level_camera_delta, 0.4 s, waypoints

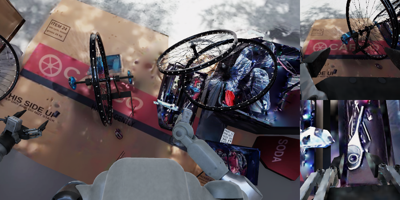R 187 1340 330, 11 88 45, 94 5 -34, 46. L -450 932 238, 32 58 75, 91 3 -41, 101. Camera 1461, 0 95 31, 100 0 0

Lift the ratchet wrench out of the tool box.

R502511505500500500499
